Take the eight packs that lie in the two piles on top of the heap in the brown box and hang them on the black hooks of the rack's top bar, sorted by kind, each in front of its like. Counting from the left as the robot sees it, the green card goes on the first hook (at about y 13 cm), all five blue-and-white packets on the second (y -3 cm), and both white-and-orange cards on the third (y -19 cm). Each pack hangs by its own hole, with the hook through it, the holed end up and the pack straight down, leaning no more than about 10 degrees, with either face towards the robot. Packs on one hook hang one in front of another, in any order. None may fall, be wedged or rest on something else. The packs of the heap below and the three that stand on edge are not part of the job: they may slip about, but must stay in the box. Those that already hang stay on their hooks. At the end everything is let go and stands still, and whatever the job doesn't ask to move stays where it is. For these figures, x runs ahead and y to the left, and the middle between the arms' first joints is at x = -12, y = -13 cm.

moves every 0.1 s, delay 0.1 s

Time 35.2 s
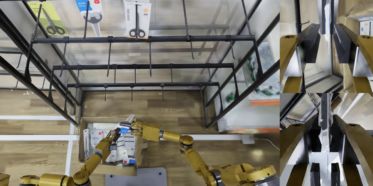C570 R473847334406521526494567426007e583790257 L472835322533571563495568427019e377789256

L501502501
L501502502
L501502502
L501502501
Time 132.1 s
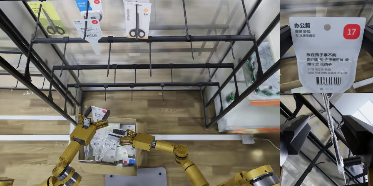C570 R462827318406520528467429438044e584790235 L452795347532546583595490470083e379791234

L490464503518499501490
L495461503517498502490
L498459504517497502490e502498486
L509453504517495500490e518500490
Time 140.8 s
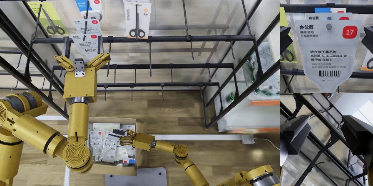C570 R462827318406520528467429438044e584790235 L460666366496513599600500504090e407667305

L502496486505500501500
L502496486506500500500
L502497486505501500500e503491493
L502498491503501501500e499488492
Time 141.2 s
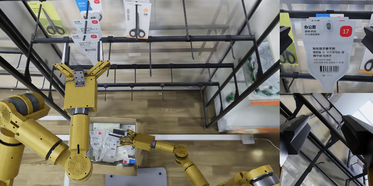C570 R462827318406520528467429438044e584790235 L460665360497506600600499504090e409666303

L500496497502500501460
L499498500501499500460
L500500501500500500460
L500500501500500500474e496493496
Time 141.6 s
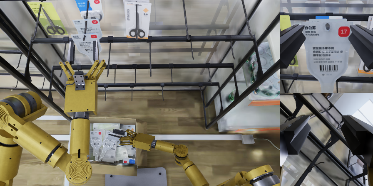C570 R462827318406520528467429438044e584790235 L460664360496504600600500504040e408663302

L500500501500500500491e496491495
L499497501
L499500506
L500501510
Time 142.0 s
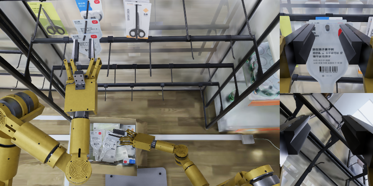C570 R462827318406520528467429438044e584790235 L460664360497504600600500503034e407662301

L499502512
L498501512
L498502512
L498502511
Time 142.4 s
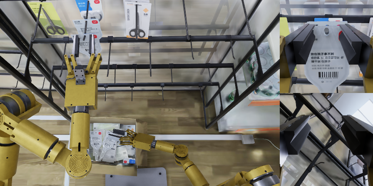C570 R462827318406520528467429438044e584790235 L460664365497503600600500503034e405663303

L499502513
L499502515
L498502511
L498503511
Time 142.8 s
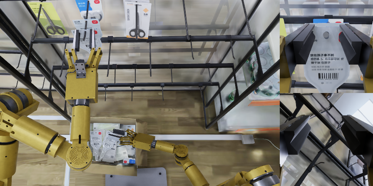C570 R462827318406520528467429438044e584790235 L460664370497503600600500503034e403664304

L499503513
L498503511
L498502511
L499502514
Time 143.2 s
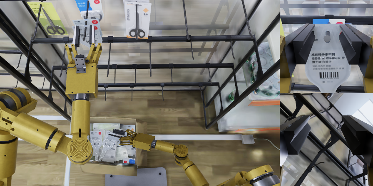C570 R462827318406520528467429438044e584790235 L460664374497503600600500503034e402664305

L498502511
L499503499
L501502489
L502501486
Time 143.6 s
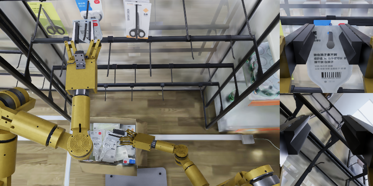C570 R462827318406520528467429438044e584790235 L459665374496503600600500504034e402665305

L502501486
L503501486
L503502488
L503498488
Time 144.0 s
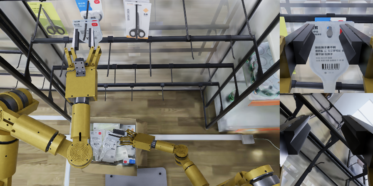C570 R462827318406520528467429438044e584790235 L459665369496503600600500504034e404664304

L502495488
L502494488e505497496
L502495489e505497496
L502496490
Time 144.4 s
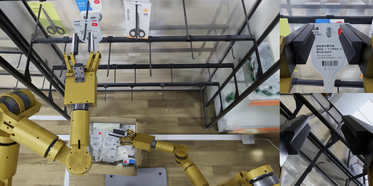C570 R462827318406520528467429438044e584790235 L460663364496504600600500504034e406662302

L501495491
L501496493
L502489483
L502480472
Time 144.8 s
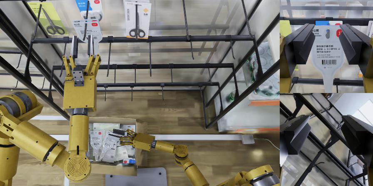C570 R462827318406520528467429438044e584790235 L460660359496504600600500504034e407660300

L504485480
L503495494e500491492
Le498495496
hold
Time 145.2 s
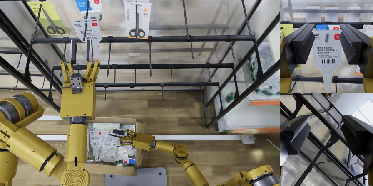C570 R462827318406520528467429438044e584790235 L460656354496504600600500504034e409657296

hold
hold
R508503502502500499500e505501499
R532511509507499497500e520504501
R562519516514498495500e540508503
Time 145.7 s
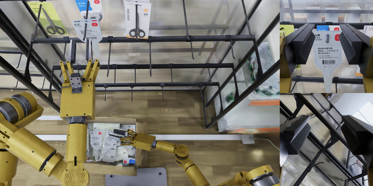C570 R467828318406520527467433434044e590790236 L460656354496504600600500504034e408656296

R587520523520498492500e557508506
R601513525524496491500e568504507
R604500523528494490500e572499511
R596488520529493490500e570493512
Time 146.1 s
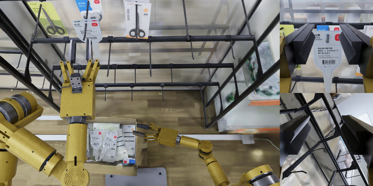C570 R505831328407521529465465413044e611792238 L460656354496504600600500504034e408656296

R580480514526492492500e562489513
R559479509521493494500e548488512
R535486504513495496500e530491508
R514495501505498498500e513496503
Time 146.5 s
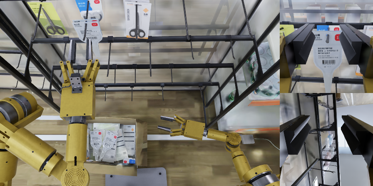C570 R530822332406520527471496404044e631789241 L460656354496504600600500504034e408656296

R504499500
hold
hold
hold
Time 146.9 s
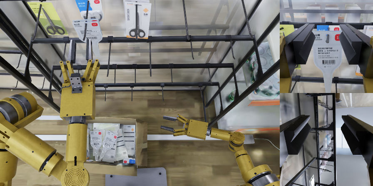C570 R531822332406520527472497404044e633788242 L460656354496504600600500504034e408657297

L503504501499501501500e501502502
L511517504495504503500e501508507
L520533507491508507500e501517514
L529549508487512510500e502526520
L536563507484515512500e502535524
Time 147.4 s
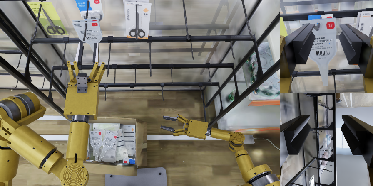C570 R531822332406520527472497404044e633788242 L468668356506515599599510492034e409663301

L541572502482518513500e503543526
L544578496482521513500e502551527
L546580489482524511500e501557525
L545579482482526510500e499562522
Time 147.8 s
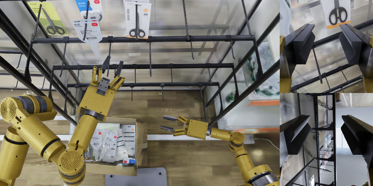C570 R531822332406520527472497404044e633788242 L487698354530541586588524458034e409682311

L541574477483526507500e499565517
L537566473485525504500e498566512
L532558472487523502500e498565506
L527549473489521500500e497561501
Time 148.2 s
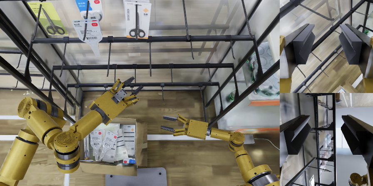C570 R531822332406520527472497404044e633788242 L503724343553560560563520425034e409707316

L522540475491518498500e496556497
L517532479493515497500e496549495
L513525483495512497500e496541493
L508517489496508497500e497530494
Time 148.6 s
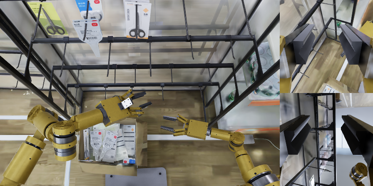C570 R531822332406520527472497404044e633788242 L511738333568563539542510410034e407727315

L504510493497504498500e498517496
L501505497e500507498
hold
hold
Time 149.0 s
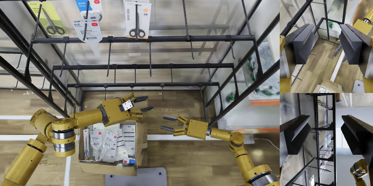C570 R531822332406520527472497404044e633788242 L512740332569563536540508409034e406732314

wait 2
L499502501e499502500
L497510504499501501500e495508499
L494522508498502502500e491516497
L489535512497502503500e485525495
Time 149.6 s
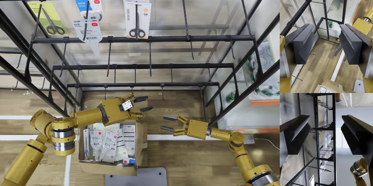C570 R531822332406520527472497404044e633788242 L511743333570563534538508408034e404736313

L485547515496502503500e480533492
L480559516495502504500e476539487
L474571515494503505500e472544482
L469580512494503505500e467546477
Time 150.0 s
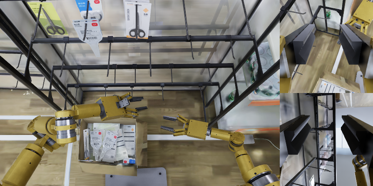C570 R531822332406520527472497404044e633788242 L504765339568569527532506405034e395750308

L462589508494503506500e463547471
L454598502494504507500e461546465
L448603494494504508500e458544459
L441607485494504509500e457539454
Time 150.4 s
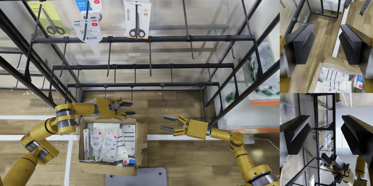C570 R531822332406520527472497404044e633788242 L487802341563576518524503403034e380768295

L435608476495505509500e455534450
L428607467495505510500e454528447
L423602458495506510500e455521446
L422594451496507510500e457514447
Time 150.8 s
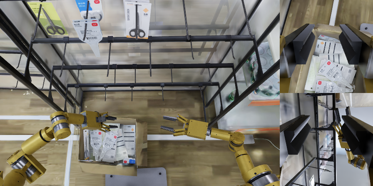C570 R531822332406520527472497404044e633788242 L456848328553585508512502401034e360780274

L421586446496507511500e460507449
L422576443496507511500e463502453
L425565443496507509500e466497457
L431554445496508508500e470494462
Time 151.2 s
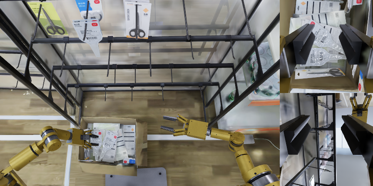C570 R531822332406520527472497404044e633788242 L429874310543590501501500400034e347781258

L439543450496507508500e476493469
L451531459497505506500e481493476
L464521469498504504500e485493482
L477513481499502503500e491496490
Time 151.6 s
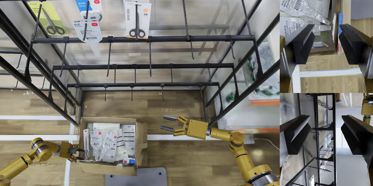C570 R531822332406520527472497404044e633788242 L409888294535594494492497400034e338779248

L490506492e497498496
L497502497
hold
hold
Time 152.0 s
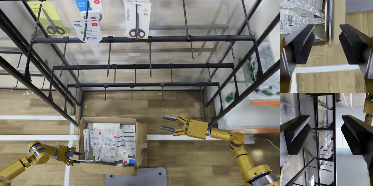C570 R531822332406520527472497404044e633788242 L407889292534594494492496400034e337778246

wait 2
L502505499
L505510498
L507513497
L505509497
L505509497501500500500
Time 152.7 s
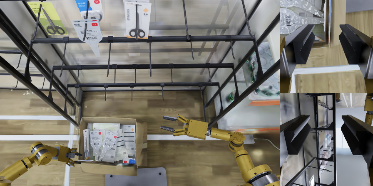C570 R531822332406520527472497404044e633788242 L408893291534594494492497400034e339780245

L506511497
L507513495
L505509497
L505509498500500500486
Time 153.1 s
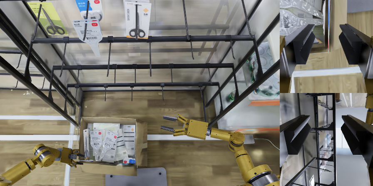C570 R531822332406520527472497404044e633788242 L410897290534594495492497400034e341781244

L505512499501500500486
L504508499500500500491
L502502499500500500480
L501500500500500500480
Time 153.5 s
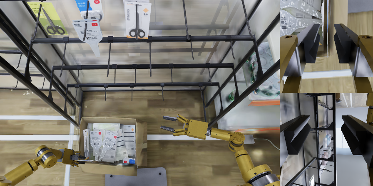C570 R531822332406520527472497404044e633788242 L411901290533594495492498400010e343782244

L501500499500500500491
hold
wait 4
L499494500
L498488501
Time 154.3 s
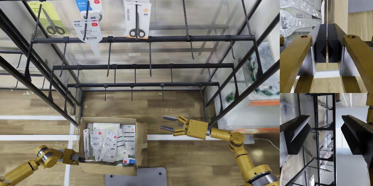C570 R531822332406520527472497404044e633788242 L412900290533594496492498400002e342782244

L497474503
L495462504
L494457506
L494458506
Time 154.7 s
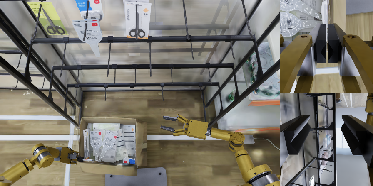C570 R531822332406520527472497404044e633788242 L409884291533594495492498400002e337778244

L494458506
L494457507
L496474505
L499492504
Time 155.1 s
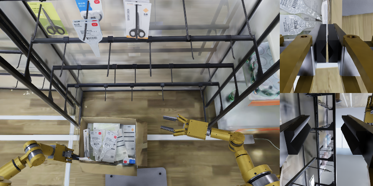C570 R531822332406520527472497404044e633788242 L408871292533594496492498400002e333776246

hold
hold
L504503504500502500499e504503506
L517510515501505501499e518510519
L534517531503509502499e536517536
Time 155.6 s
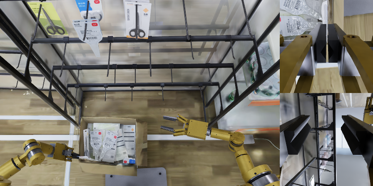C570 R531822332406520527472497404044e633788242 L410873294532594494489498401002e337777251

L548517546505513504499e551517551
L554510559508515506499e561511561
L555500568510517507499e565501564
L548491569511517508499e562492559
